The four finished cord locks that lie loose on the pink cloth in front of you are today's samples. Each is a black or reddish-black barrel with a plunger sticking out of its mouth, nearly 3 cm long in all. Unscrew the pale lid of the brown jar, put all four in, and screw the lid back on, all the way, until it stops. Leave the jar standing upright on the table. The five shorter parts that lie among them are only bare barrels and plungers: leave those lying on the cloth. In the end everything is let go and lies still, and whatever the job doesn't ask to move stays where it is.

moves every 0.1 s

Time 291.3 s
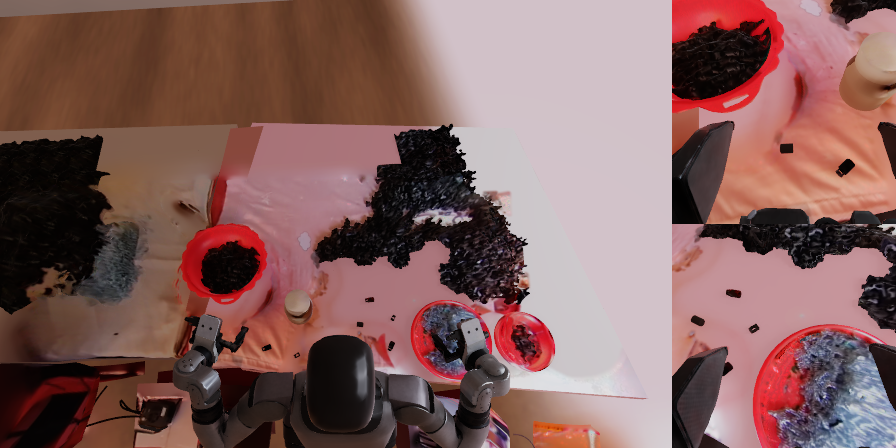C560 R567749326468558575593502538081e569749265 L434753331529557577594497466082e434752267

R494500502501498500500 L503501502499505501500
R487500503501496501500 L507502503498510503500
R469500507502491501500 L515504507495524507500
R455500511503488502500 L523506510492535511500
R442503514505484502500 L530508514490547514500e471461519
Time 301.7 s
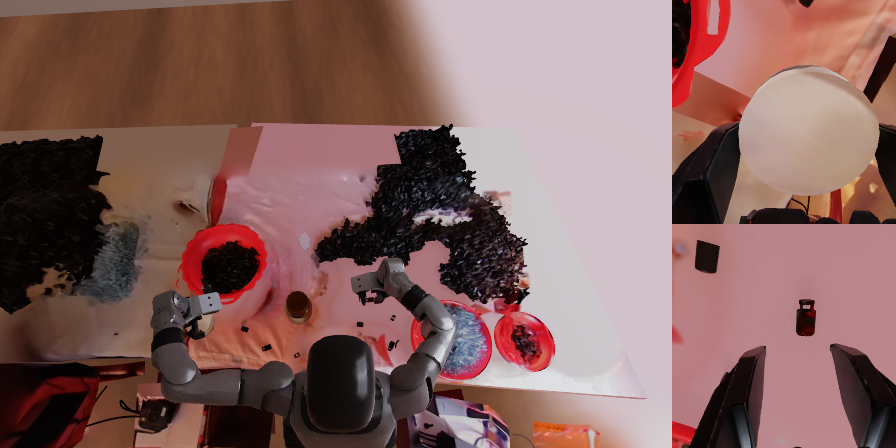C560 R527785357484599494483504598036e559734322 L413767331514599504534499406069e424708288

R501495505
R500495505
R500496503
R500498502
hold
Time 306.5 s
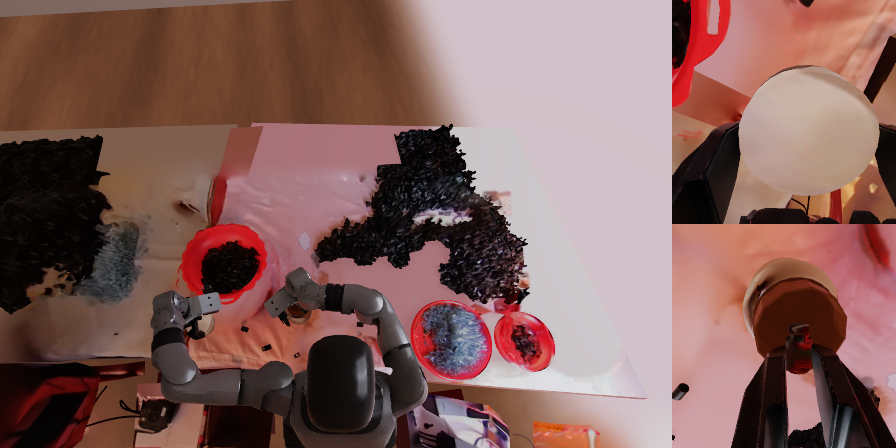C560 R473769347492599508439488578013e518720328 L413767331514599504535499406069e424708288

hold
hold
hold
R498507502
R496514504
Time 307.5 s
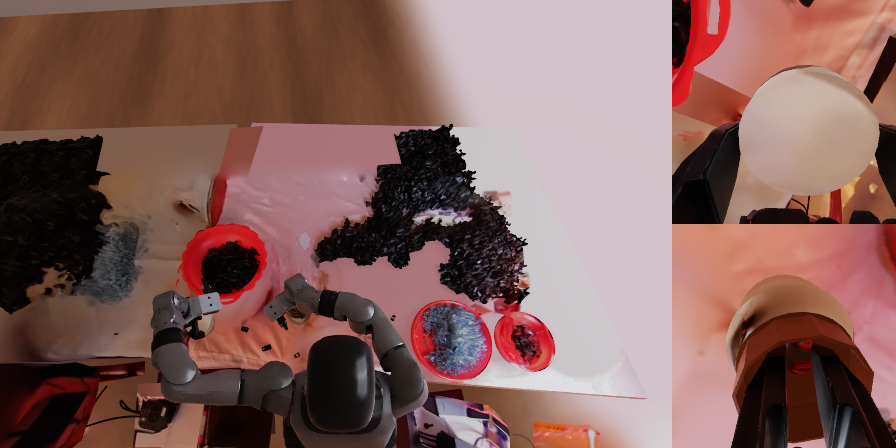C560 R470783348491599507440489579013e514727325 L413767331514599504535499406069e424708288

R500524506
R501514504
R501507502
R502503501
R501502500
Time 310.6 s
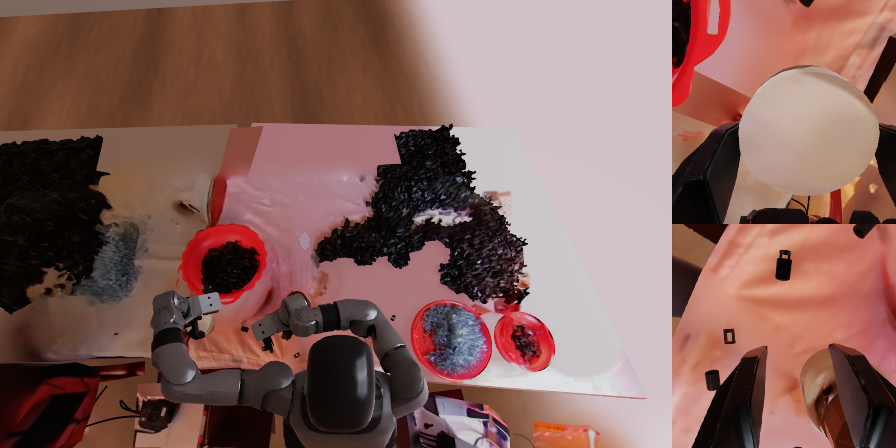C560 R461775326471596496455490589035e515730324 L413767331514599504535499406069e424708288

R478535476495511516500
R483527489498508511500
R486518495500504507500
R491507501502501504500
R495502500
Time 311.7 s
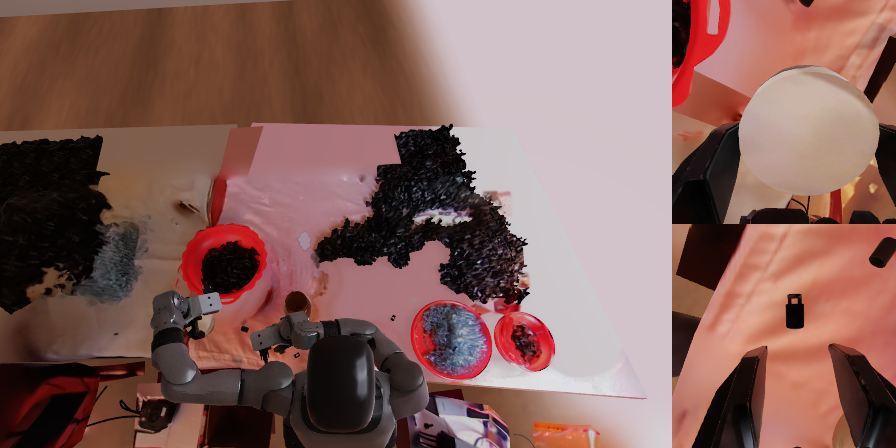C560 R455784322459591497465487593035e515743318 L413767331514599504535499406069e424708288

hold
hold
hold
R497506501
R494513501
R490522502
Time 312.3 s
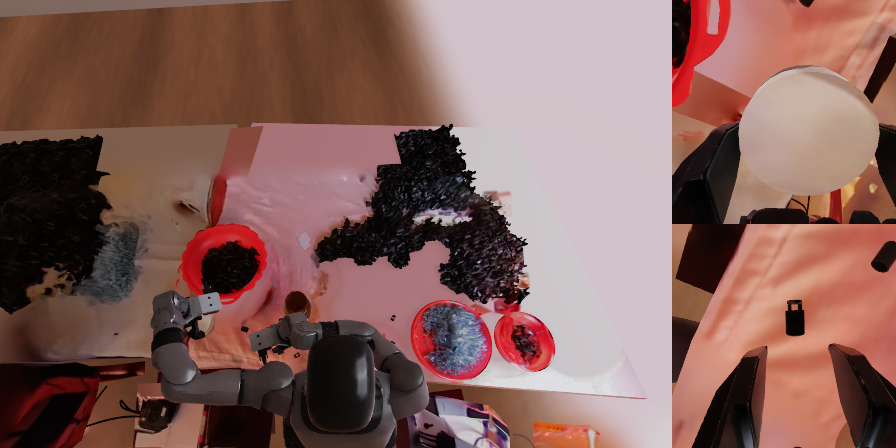C560 R454786322458591497466488593035e515743317 L413767331514599504535499406069e424708288

R488527502
R489525501
R492522501
R497514501
R499507500
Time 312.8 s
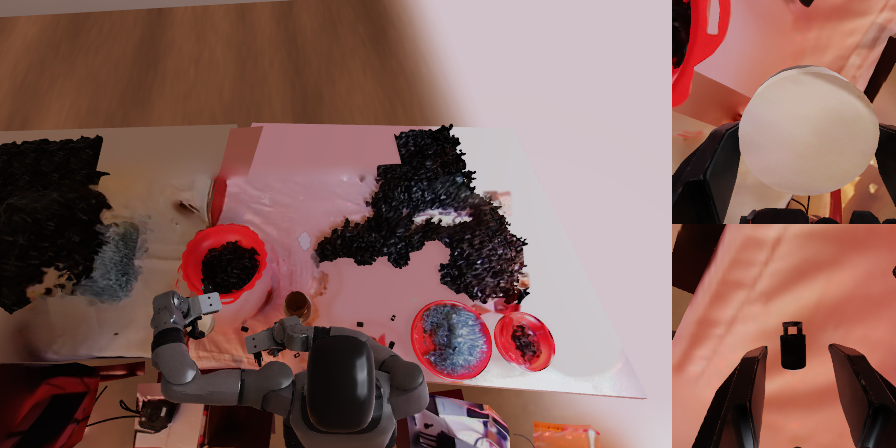C560 R450795323458591497466488593035e510745313 L413767331514599504535499406069e424708288

R500503500
hold
hold
hold
R500500498500499500465
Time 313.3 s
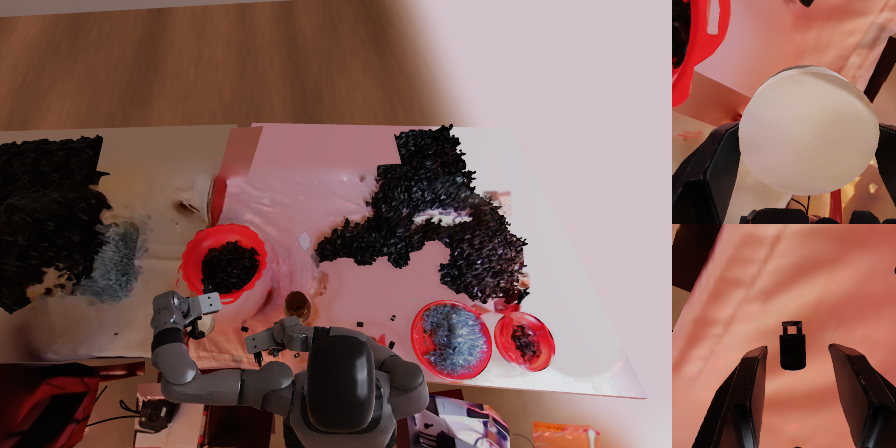C560 R450796323458591497466487593028e510745312 L413767331514599504535499406069e424708288

R500500499500499500465
R500500499500500500479
R501501500500500500487
R501500500500500500487
R500500500500500500487
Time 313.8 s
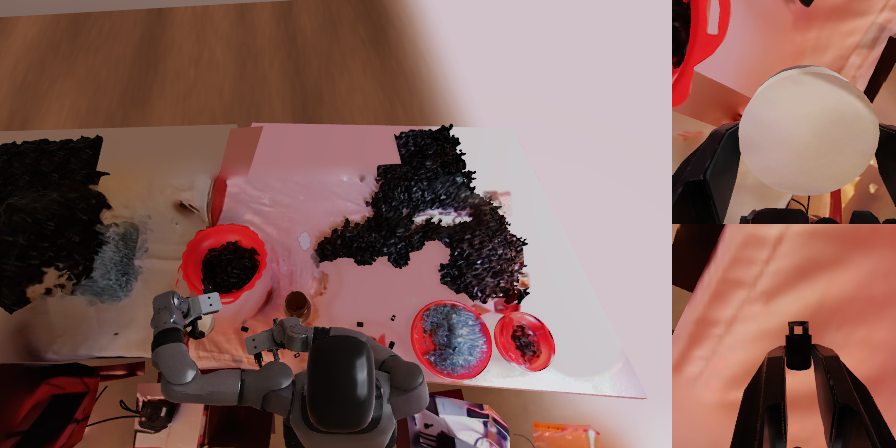C560 R449795323458591497465487593014e510745312 L413767331514599504535499406069e424708288

hold
hold
hold
hold
R500493500
R500487500
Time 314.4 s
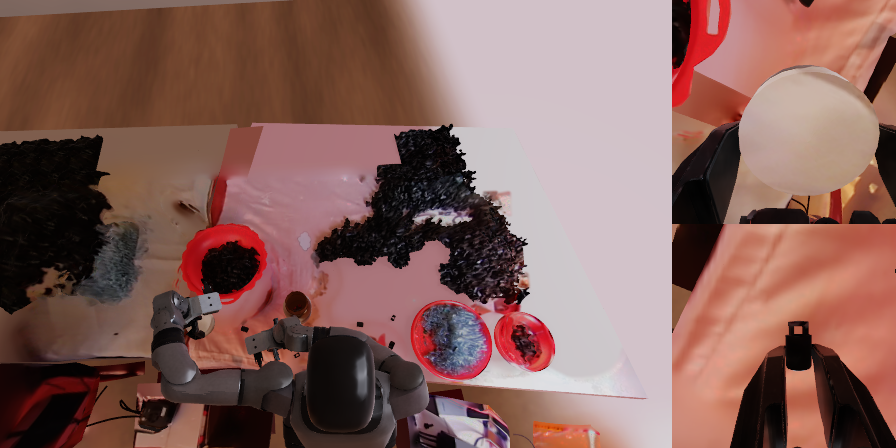C560 R450795323458591497465487593014e510743313 L413767331514599504535499406069e424708288

R501468502500499498490
R504455504501498497490
R510445509503496492490
R514443511503494489490
R520452519504493487490
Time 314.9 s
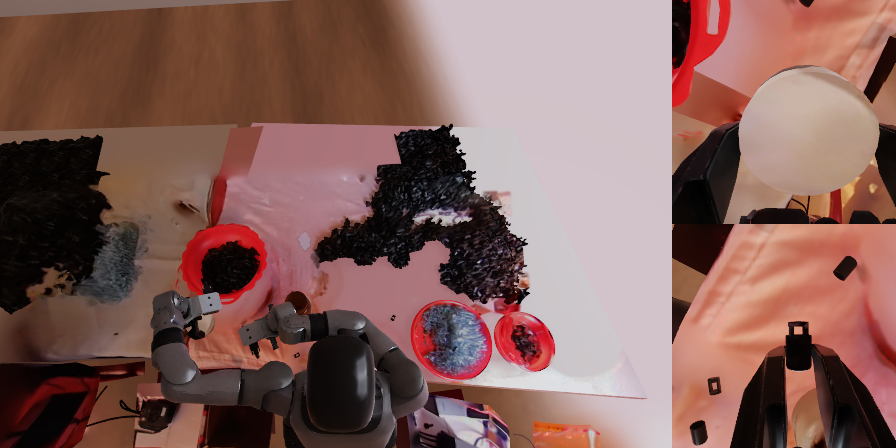C560 R452774327468595501456484589014e509731320 L413767331514599504535499406069e424708288

R525465523503493487490
R531483532503493488490
R534493536504493488490
R535500539505493489490
R533501539506493490490
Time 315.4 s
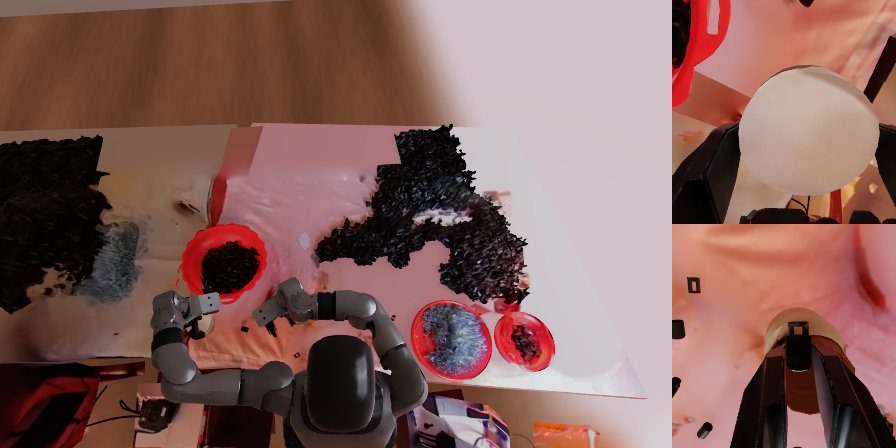C560 R466768340486599504444489582014e514721326 L413767331514599504535499406069e424708288

R525501531505495492490
R518500525505497494490
R510498516504499497490
R506496511503500499490
R503495508
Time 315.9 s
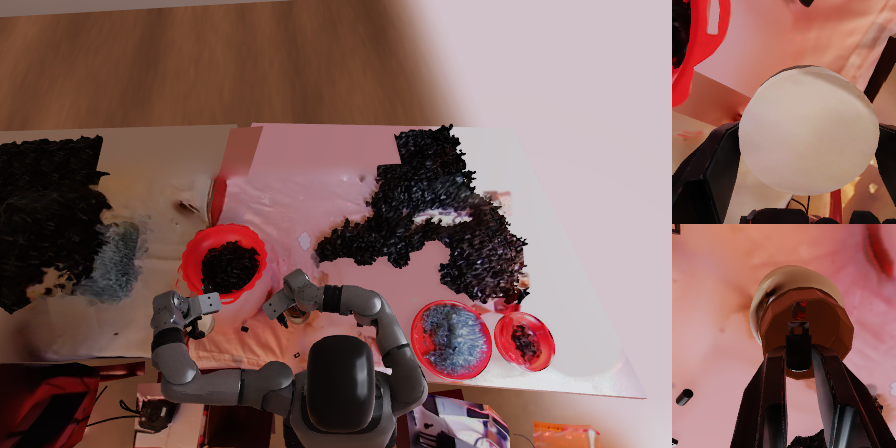C560 R472770346492599506438490578014e517720328 L413767331514599504535499406069e424708288

R502496507
R502496507
R502496507
R501496505
R501497504
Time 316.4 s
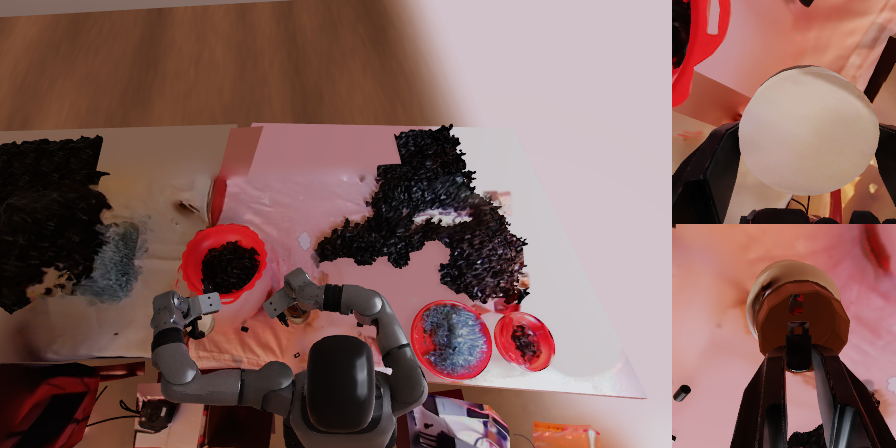C560 R472769347492599508439489578014e517720328 L413767331514599504535499406069e424708288

R500498502
hold
hold
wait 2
R498507502
R496514503
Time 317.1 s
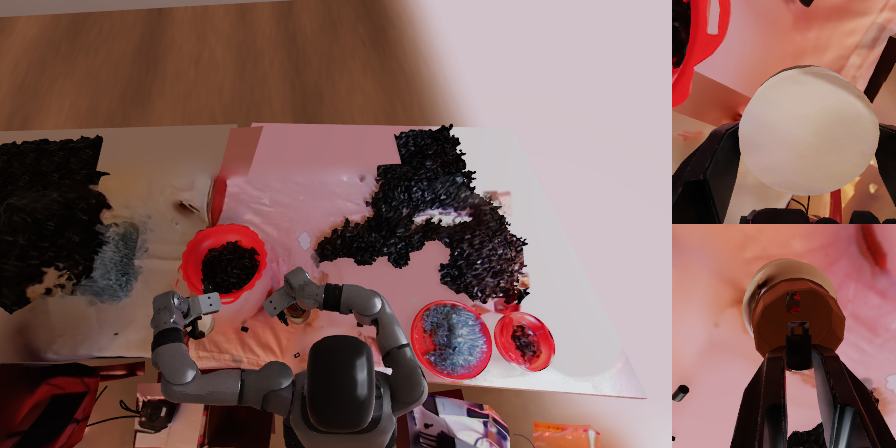C560 R471770347492599508439489579014e517720327 L413767331514599504535499406069e424708288

R496525504
R497531504
R498533504
R498533505
R499529504
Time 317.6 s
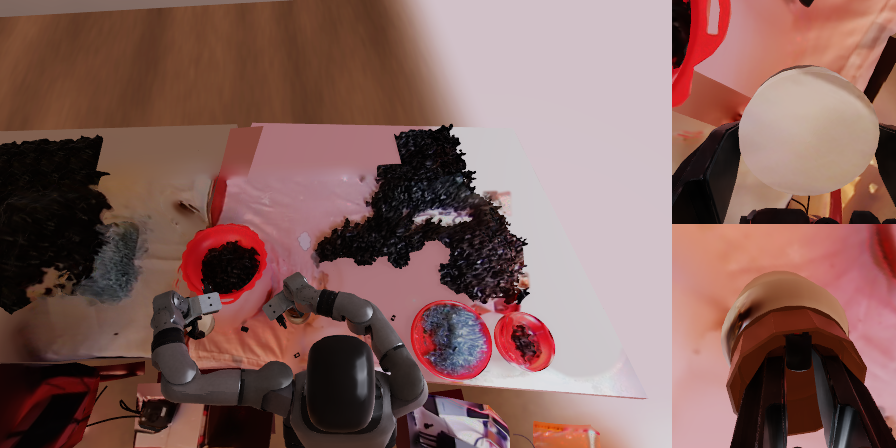C560 R469782349491599507440489579014e513727324 L413767331514599504535499406069e424708288

R500526504
R501516503
R501509501
R501503500
R500503498
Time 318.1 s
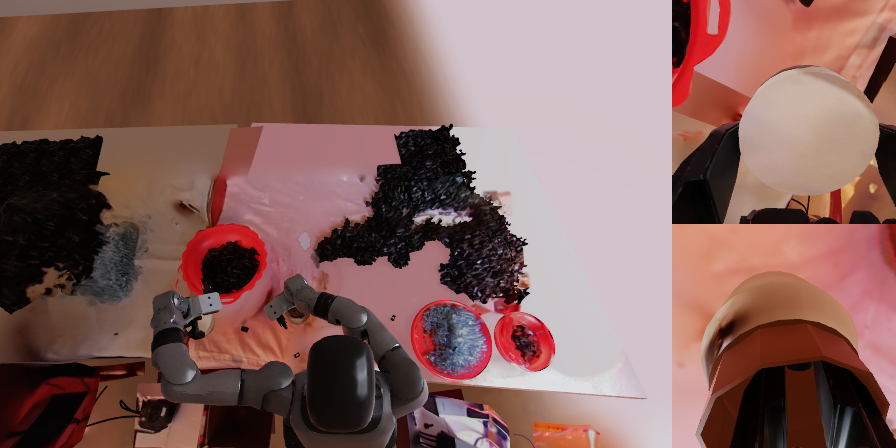C560 R469786350491599508440488579014e510729322 L413767331514599504535499406069e424708288

R501503498500499499514
R501503498
R501502499
R500502500500500500493
R500501500500500500493
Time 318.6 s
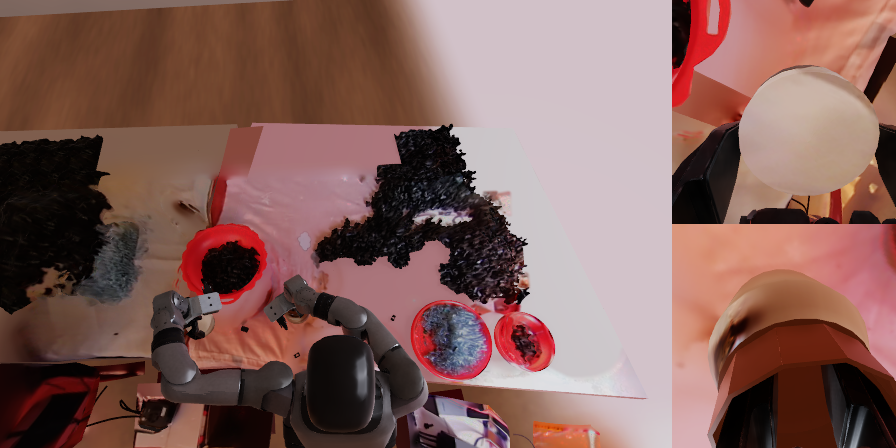C560 R469787350491599508439488579021e510730322 L413767331514599504535499406069e424708288

R500501499500500500495
hold
hold
hold
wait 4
R501493499
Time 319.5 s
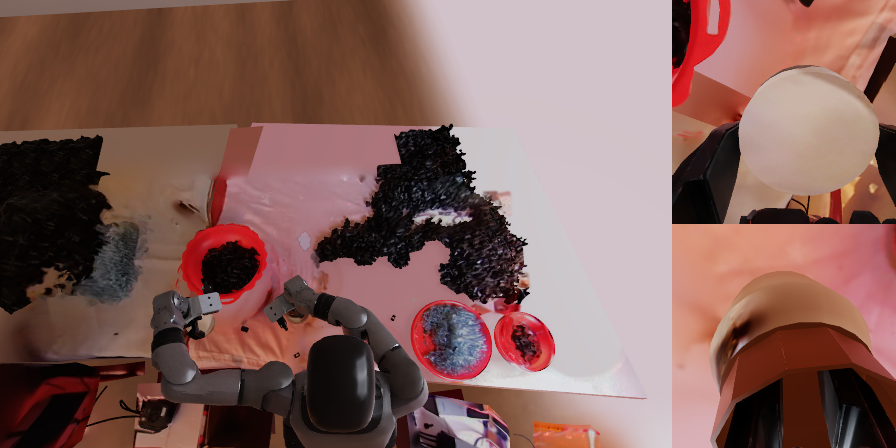C560 R469787350491599508439488579017e511729322 L413767331514599504535499406069e424708288

R501486499
R502470497
R501458493
R503454491
R502456488
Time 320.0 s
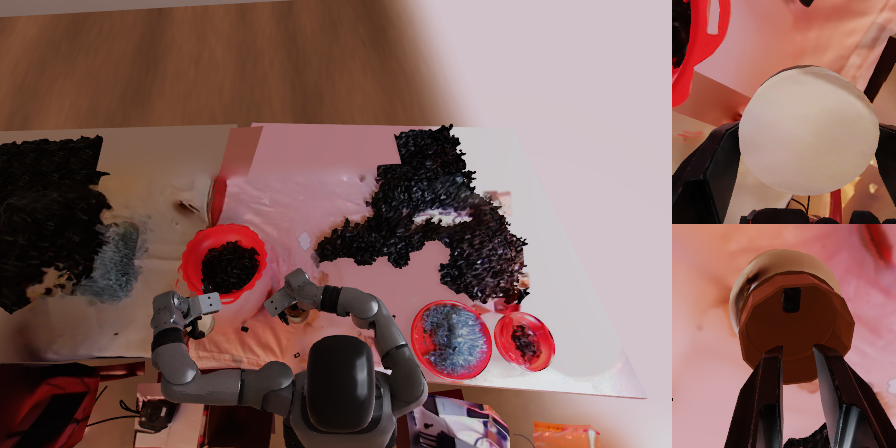C560 R472775350493599511439487578017e516723327 L413767331514599504535499406069e424708288

R511469487497497501500
R519481487497496501500
R535496482496492501519
R545505477496489501519
R554509474496486500511
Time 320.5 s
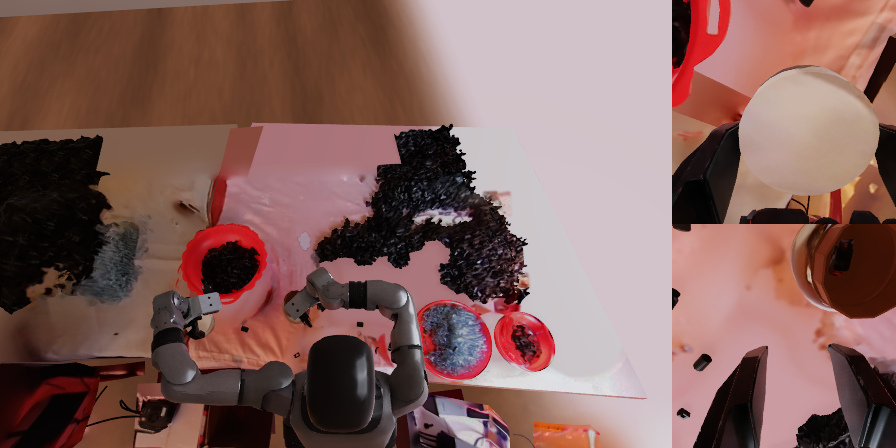C560 R488769345493600505435492575035e534719331 L413767331514599504535499406069e424708288

R555510472496484500500e561497495
R556509472496484500500e560494488
R557511471495484500500
R555512470495483500500
R555511473496483500500
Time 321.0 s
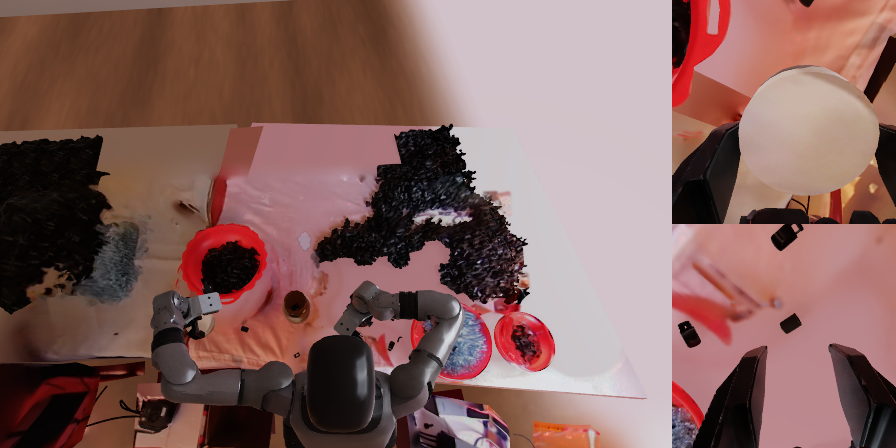C560 R514774335495600497423498564035e560719325 L413767331514599504535499406069e424708288

R554510476497483500500
R554510477497483500500
R544512480497485500500
R534515484497487500500
R518517491498490500500
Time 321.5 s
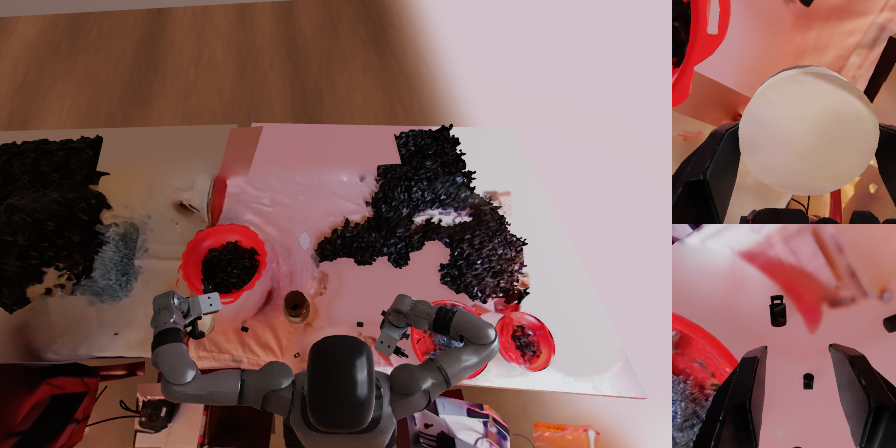C560 R538780325497599490412501547035e575715309 L413767331514599504535499406069e424708288

R510518495499494500500
R502512498500496500500
R501505500
hold
hold
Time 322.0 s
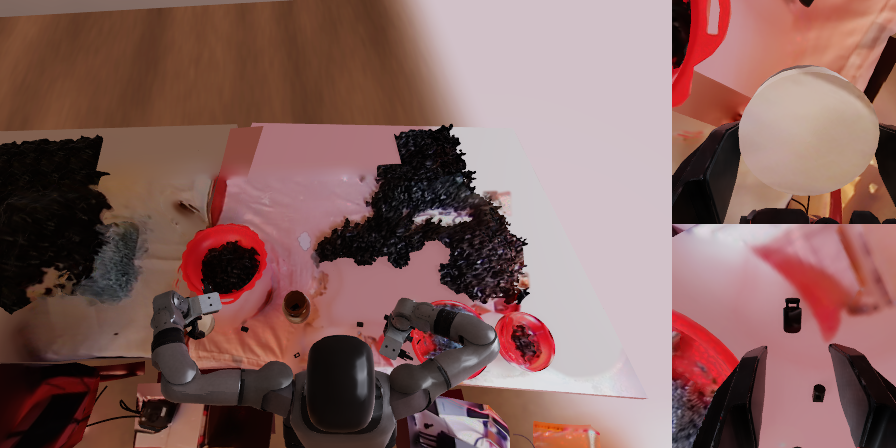C560 R540784324497599490410502543035e576717308 L413767331514599504535499406069e424708288

hold
R500507500
R500514500
R500523499
R501528499
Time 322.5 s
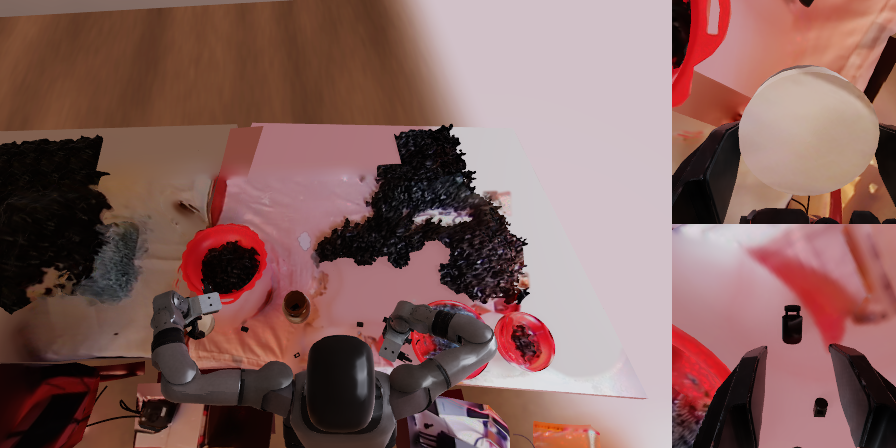C560 R539789324497599490409501542035e575720309 L413767331514599504535499406069e424708288

R501526499
R501522500
R501513500
R500506500
hold
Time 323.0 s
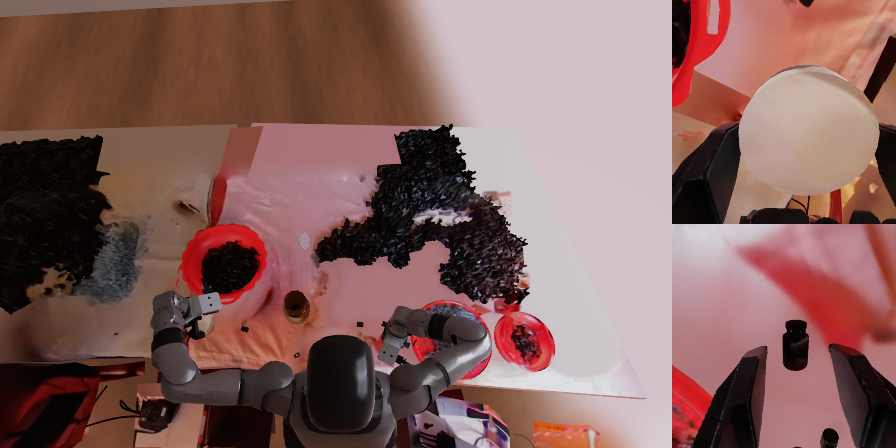C560 R540796324497599490410501543035e574724310 L413767331514599504535499406069e424708288

hold
hold
hold
R500500499500500500465
R500500499500500500465
R500500500500500500479
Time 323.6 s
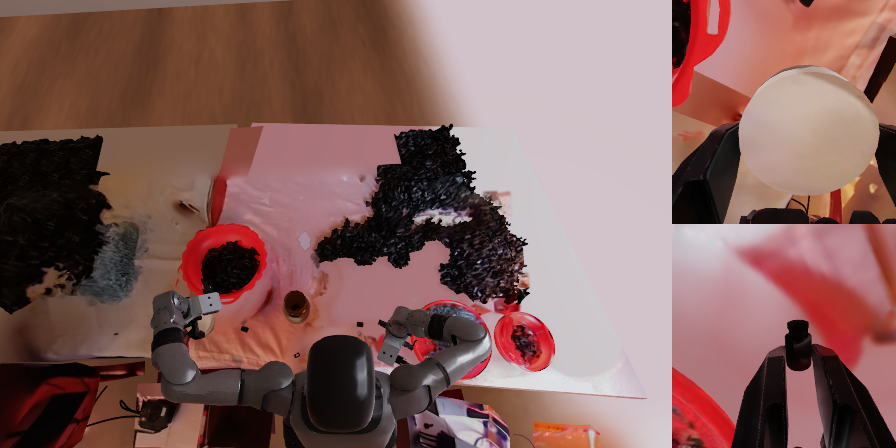C560 R540796324497599490410501543013e574724310 L413767331514599504535499406069e424708288

R500500500500500500487
R500500500500500500488
R500500500500500500488
R500493500
R500486500
R491477503501501501490
R481472506
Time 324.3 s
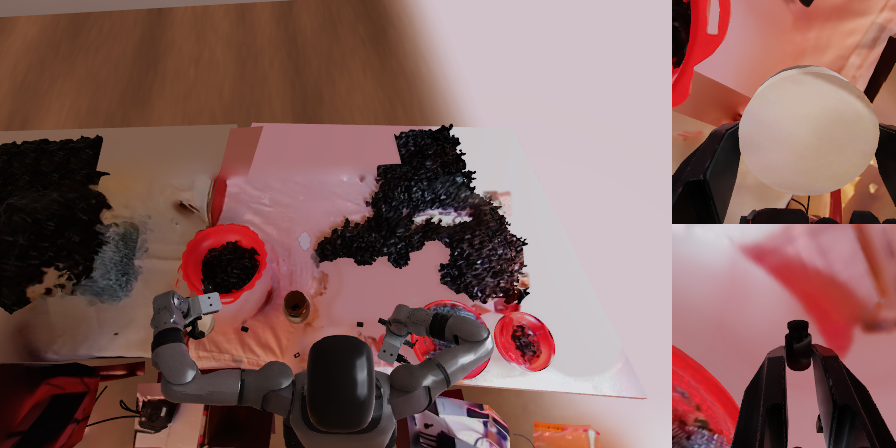C560 R539791324497600492410501543013e574722311 L413767331514599504535499406069e424708288

R464472512502504502490
R452474516503505503490
R443475519504507503490
R442474521505508502490
R441473522505508502490e456505531
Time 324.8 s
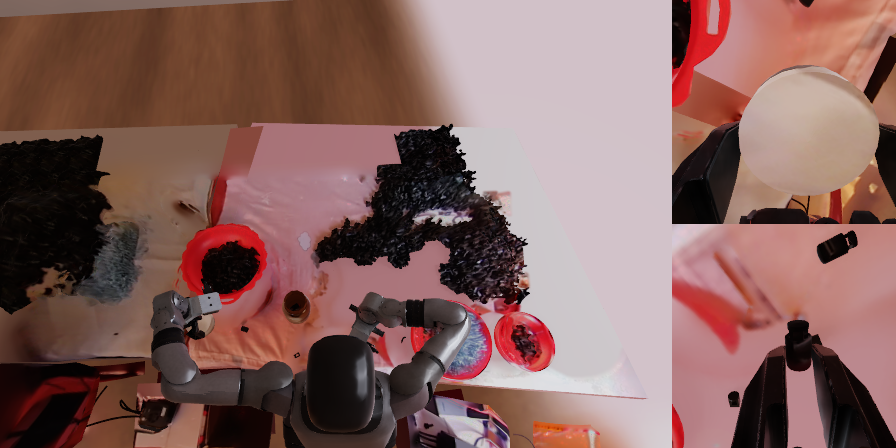C560 R516781331494600497411496546013e562723322 L413767331514599504535499406069e424708288

R442473524505509503490e452501527
R441472526505510503490
R441471527506509503490
R442476525505509503490
R444480525505509503490
